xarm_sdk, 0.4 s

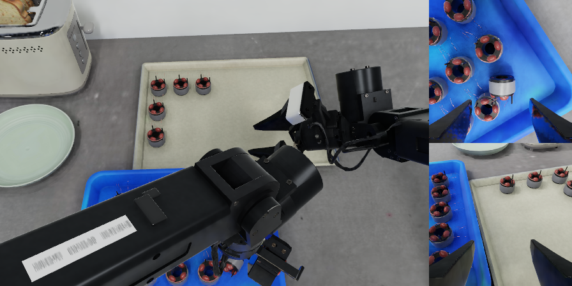R 443 -86 95, 28 84 -47, 95 -31 2, 50. L 257 -28 89, 19 -2 -98, -59 -80 -9, 52. Camera 74 14 604, 58 -4 -81, -7 -100 0
right.set_servo_cartesian([443.0, -86.5, 95.5, 176.9, -62.2, 74.7])
right.set_gripper_position(488)
left.set_servo_cartesian([256.7, -27.8, 88.5, -174.6, -9.4, -37.6])
left.set_gripper_position(502)

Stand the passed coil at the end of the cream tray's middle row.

right.set_servo_cartesian([443.1, -86.5, 95.3, 176.9, -62.2, 74.7])
right.set_gripper_position(478)
left.set_servo_cartesian([259.3, -28.4, 75.0, -174.7, -9.7, -37.5])
left.set_gripper_position(506)
